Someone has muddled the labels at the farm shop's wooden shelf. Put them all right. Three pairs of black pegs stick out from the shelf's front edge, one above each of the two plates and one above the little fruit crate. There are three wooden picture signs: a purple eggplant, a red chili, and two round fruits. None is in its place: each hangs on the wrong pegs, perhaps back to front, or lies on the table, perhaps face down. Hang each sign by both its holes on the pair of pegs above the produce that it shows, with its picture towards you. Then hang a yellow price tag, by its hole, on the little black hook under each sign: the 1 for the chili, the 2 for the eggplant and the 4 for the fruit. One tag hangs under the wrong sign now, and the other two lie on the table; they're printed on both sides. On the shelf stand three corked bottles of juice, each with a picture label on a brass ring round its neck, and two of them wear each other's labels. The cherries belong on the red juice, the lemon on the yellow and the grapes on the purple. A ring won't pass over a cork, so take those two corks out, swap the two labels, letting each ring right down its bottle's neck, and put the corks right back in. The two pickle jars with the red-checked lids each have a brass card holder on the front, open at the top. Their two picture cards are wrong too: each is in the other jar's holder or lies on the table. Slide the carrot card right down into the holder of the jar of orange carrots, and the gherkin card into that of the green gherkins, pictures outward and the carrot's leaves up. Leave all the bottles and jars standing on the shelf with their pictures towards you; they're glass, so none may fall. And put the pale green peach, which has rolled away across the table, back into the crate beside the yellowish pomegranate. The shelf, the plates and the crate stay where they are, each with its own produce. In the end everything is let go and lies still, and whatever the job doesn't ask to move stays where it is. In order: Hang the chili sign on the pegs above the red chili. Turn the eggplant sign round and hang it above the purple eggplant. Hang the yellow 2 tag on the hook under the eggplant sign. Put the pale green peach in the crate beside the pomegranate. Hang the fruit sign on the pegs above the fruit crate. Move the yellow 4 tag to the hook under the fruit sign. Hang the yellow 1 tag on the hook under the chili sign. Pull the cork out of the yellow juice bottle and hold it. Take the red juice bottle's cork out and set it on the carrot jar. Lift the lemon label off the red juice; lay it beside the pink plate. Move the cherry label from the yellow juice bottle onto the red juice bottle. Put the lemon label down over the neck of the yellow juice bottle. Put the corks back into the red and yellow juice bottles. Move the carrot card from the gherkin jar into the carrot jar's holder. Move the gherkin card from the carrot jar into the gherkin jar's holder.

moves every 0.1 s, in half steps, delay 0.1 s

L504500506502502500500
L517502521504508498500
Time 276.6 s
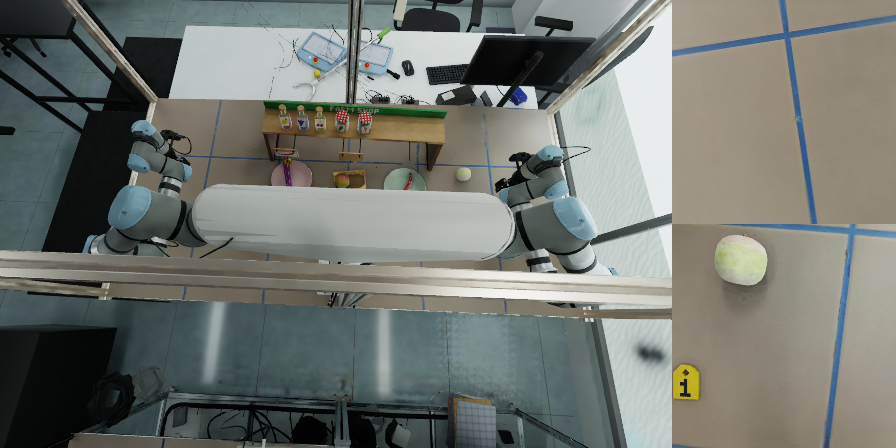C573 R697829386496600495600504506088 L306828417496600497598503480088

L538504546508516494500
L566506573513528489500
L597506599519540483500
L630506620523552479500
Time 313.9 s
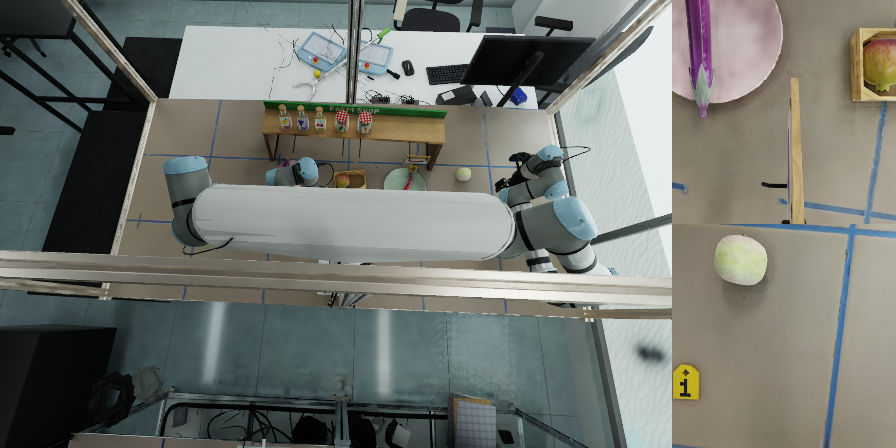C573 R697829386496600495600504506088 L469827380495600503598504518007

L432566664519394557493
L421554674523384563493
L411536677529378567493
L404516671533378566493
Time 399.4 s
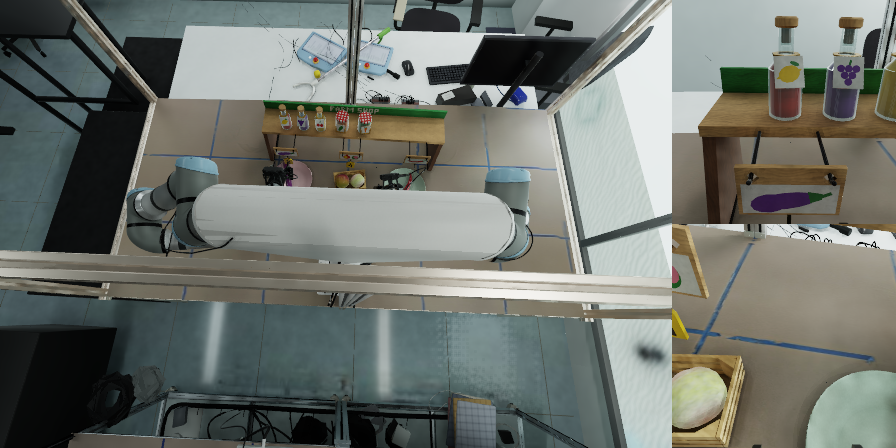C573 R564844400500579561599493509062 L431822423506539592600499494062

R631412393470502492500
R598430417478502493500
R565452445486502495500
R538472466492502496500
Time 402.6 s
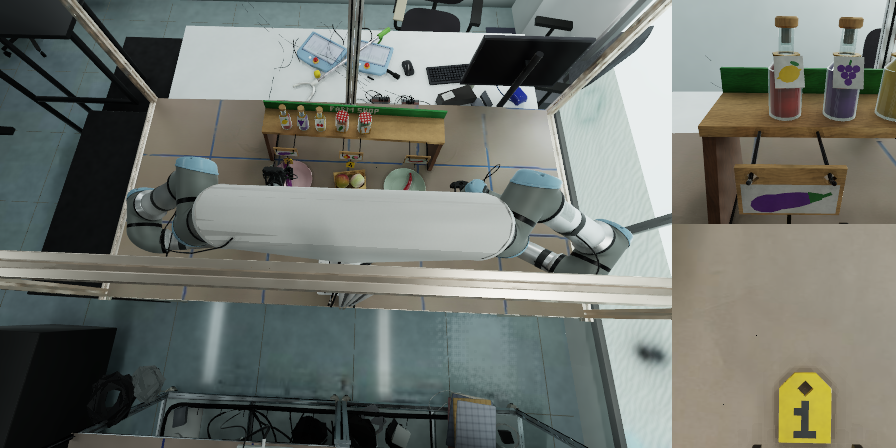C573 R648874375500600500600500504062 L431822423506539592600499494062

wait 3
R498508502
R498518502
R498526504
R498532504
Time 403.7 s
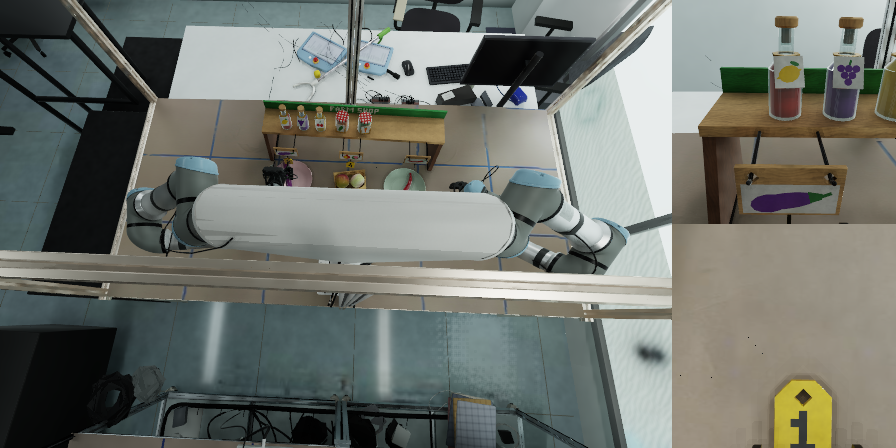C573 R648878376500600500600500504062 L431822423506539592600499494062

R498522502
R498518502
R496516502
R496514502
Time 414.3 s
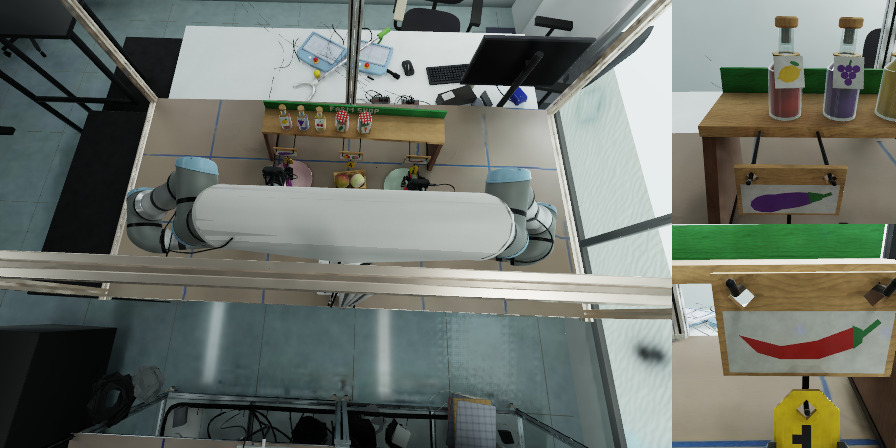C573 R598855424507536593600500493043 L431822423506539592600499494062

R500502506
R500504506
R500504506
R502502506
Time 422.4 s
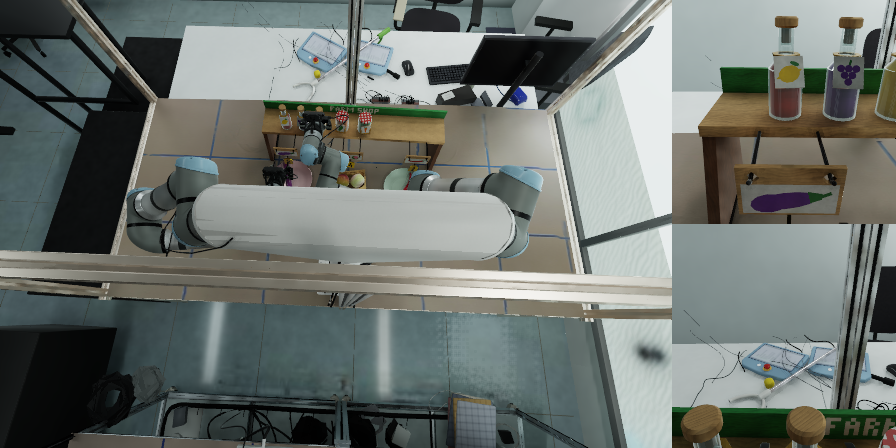C573 R477791467507543590600500493052 L431822423506539592600499494062

R506502540
R506502540
R504500532
R501500526
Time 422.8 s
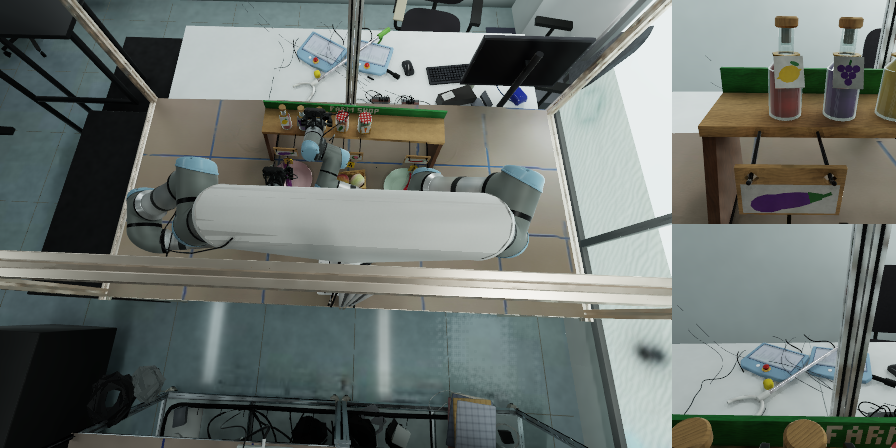C573 R478791471507543590600500493052 L431822423506539592600499494062

R501500518
R499500514
R499498512
R499498512
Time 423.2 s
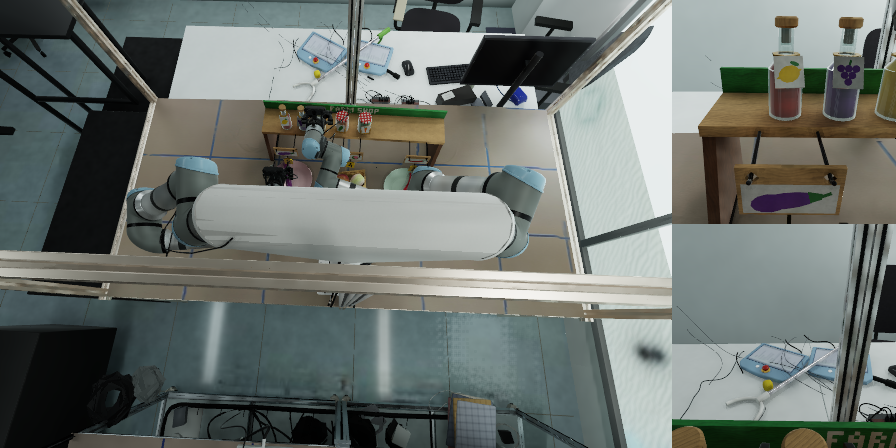C573 R479792473507543590600500493052 L431822423506539592600499494062

R499498512
R499498512
R499498512
R498498510
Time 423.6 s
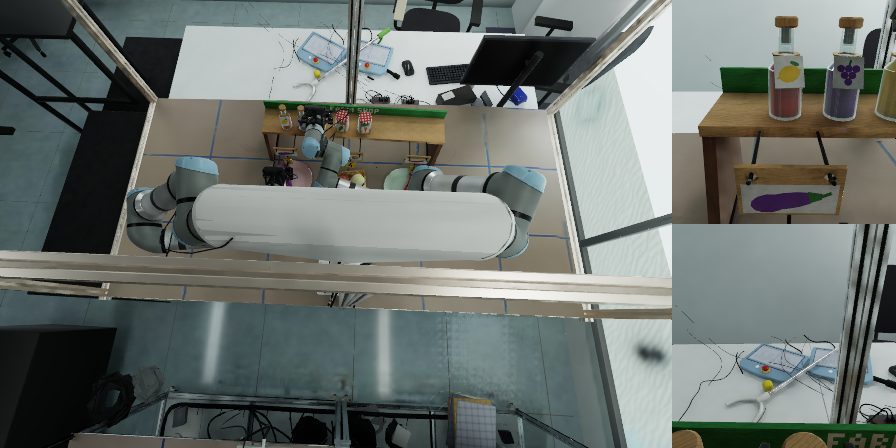C573 R479792474507543590600500493052 L431822423506539592600499494062

R498498508
R498496506500500500466
R498496504500500500466
R498496502500500500466
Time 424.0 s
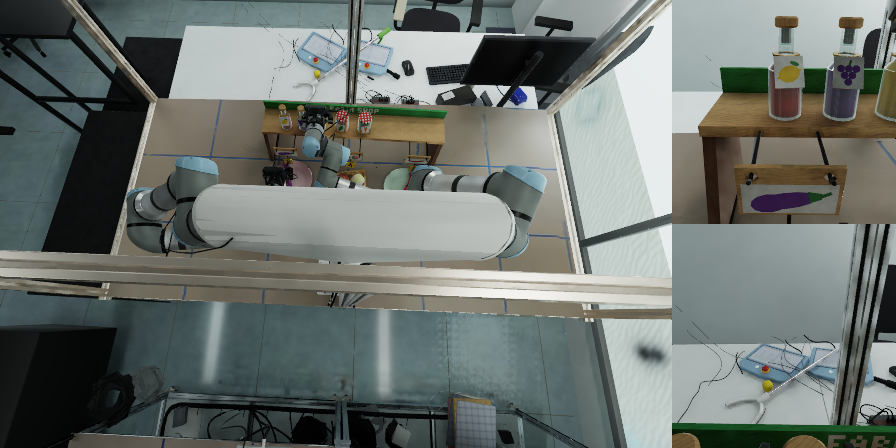C573 R479792475507543590600500492052 L431822423506539592600499494062

R498496502
R498498500500500500474
R498500500500500500487
R500500500500500500487
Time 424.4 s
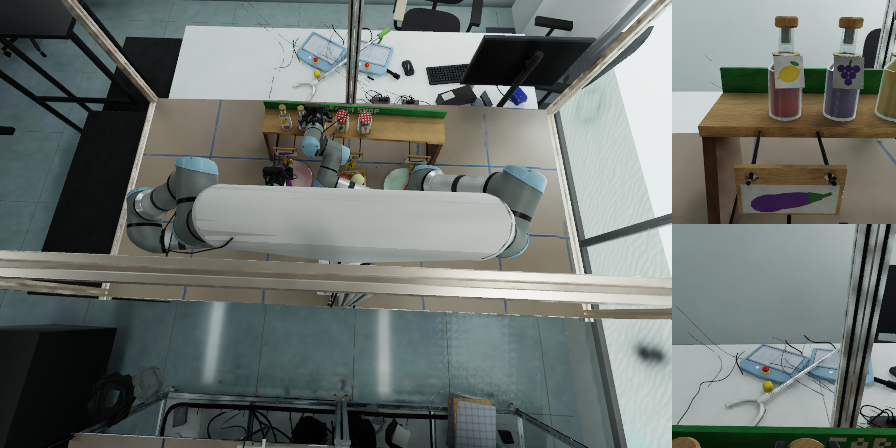C573 R478792475507543590600500493031 L431822423506539592600499494062

R500500500500500500487
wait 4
R500494498
R500488498
R500480500
R500474500
R500472500
R500470500
R500470500
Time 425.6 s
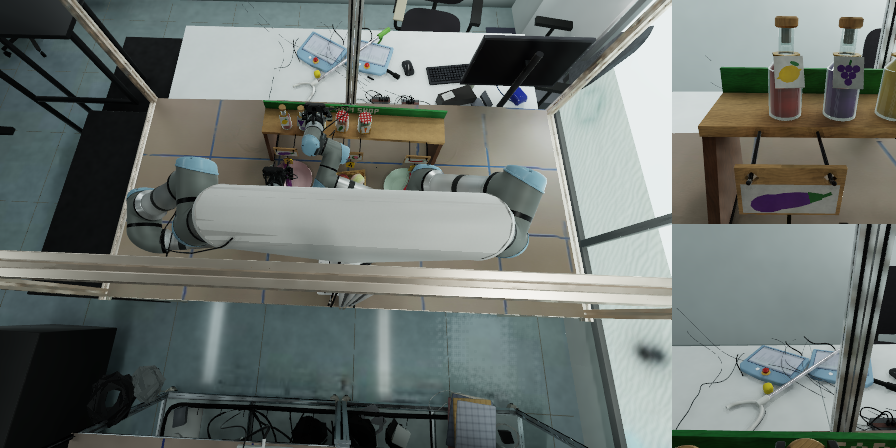C573 R478789475507543590600500492031 L431822423506539592600499494062

R500470500
R500470500
R500470500
R500476500
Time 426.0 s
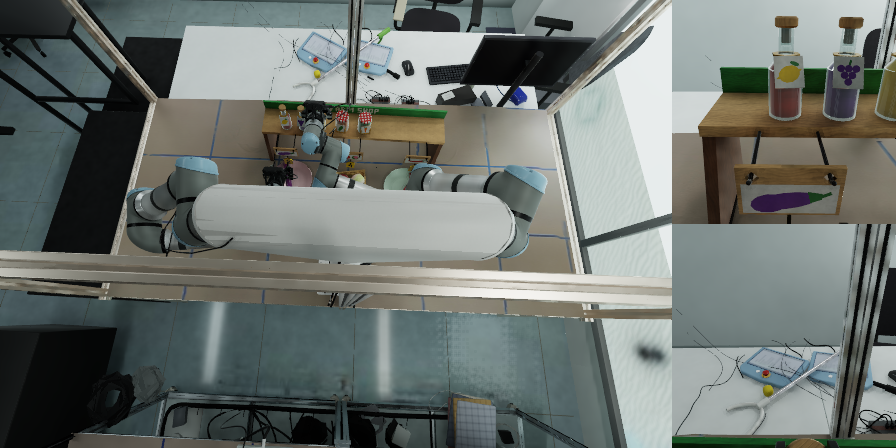C573 R478786475507543590600500492031 L431822423506539592600499494062

R500482500
R500488500
R500494500
hold
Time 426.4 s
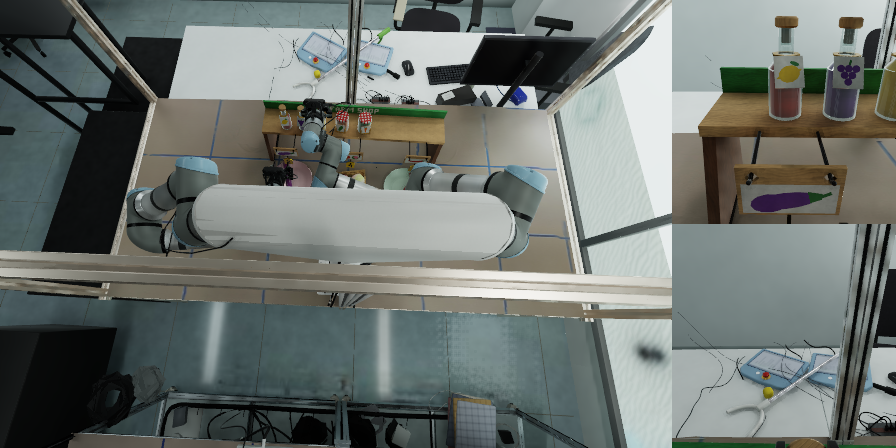C573 R478784475507543590600500492031 L431822423506539592600499494062

hold
hold
R514498505500498500490
R553486521496492502490
R608468539494484504490
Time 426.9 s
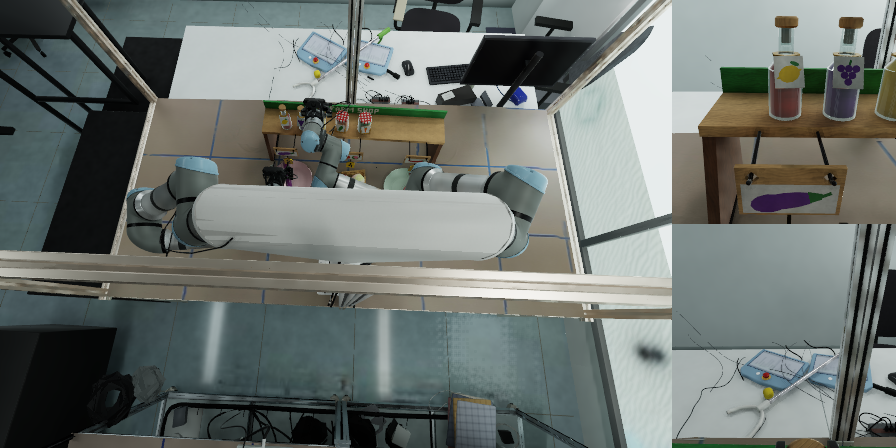C573 R479782476506543590600500493031 L431822423506539592600499494062

R671442552490474504490
R723406547492462506490
R686418533494468504490
R707390508498458502490
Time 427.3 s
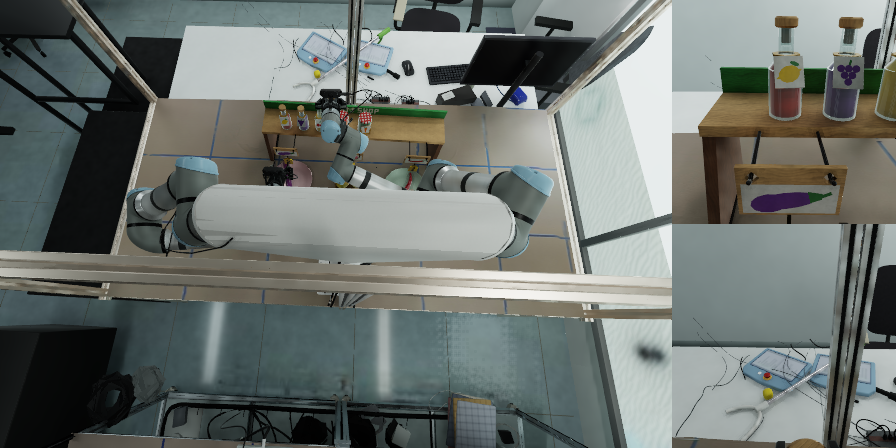C573 R499775482495546588600502504031 L431822423506539592600499494062

R711368477502452500490
R669392472504462500490
R670378450508458498490
R651384434510460496490
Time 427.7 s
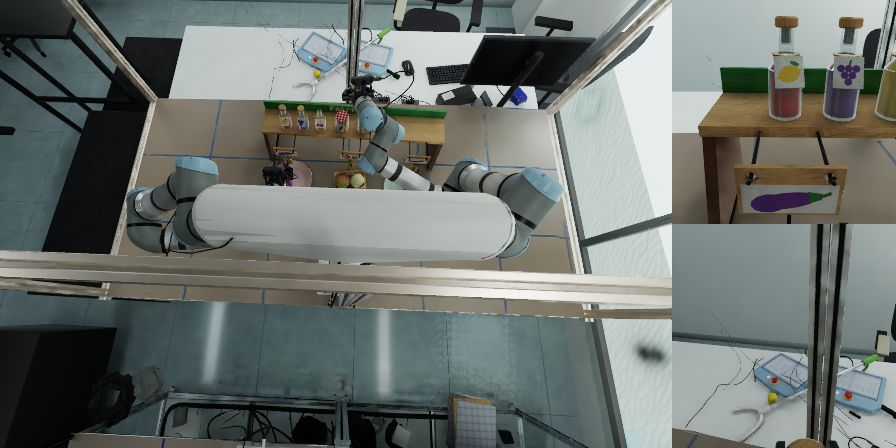C573 R522761480480546587598503521031 L431822423506539592600499494062

R625400436510466496490
R590428449508474498490
R556456465504484498490
R531478480502492500490
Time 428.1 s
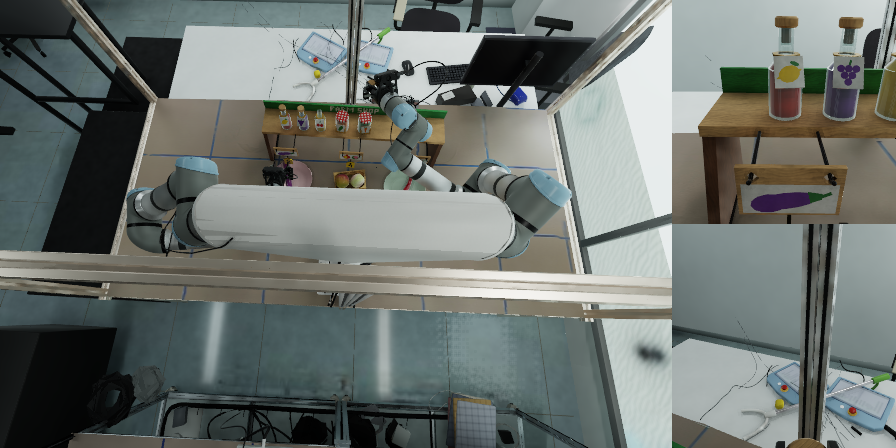C573 R535749473469543585594500534031 L431822423506539592600499494062

R516492491
R508498496
R504502500
hold
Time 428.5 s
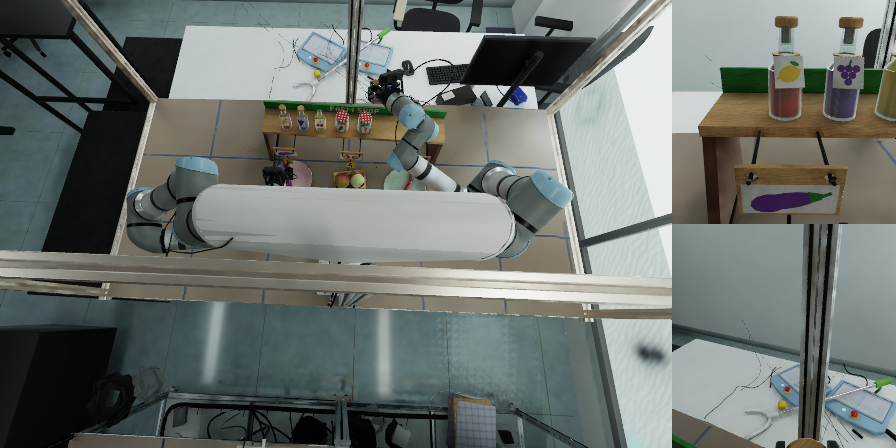C573 R537748472468543584593500536031 L431822423506539592600499494062

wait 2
L503496512
L506484546496498502500
L511460594494498502500
L515428645494496502500
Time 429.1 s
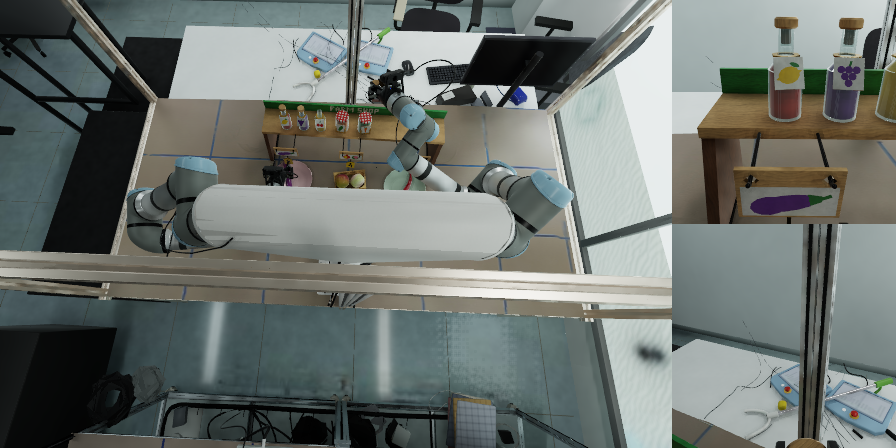C573 R537748472468543584593500536031 L431821426506540591600500494062

L517392689494498500500
L517354715
L513376672
L510358666498504500500
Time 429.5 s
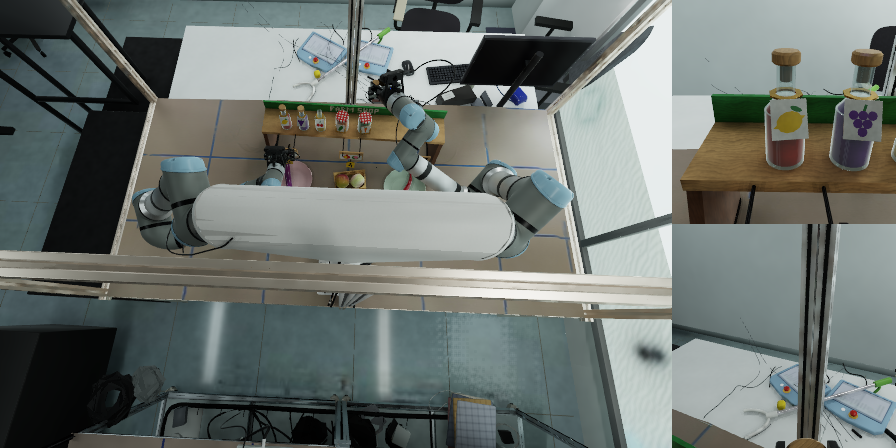C573 R538749473468543584594500535031 L434809448505542590600500495062

L505360644
L502376618
L500408584
L499440552
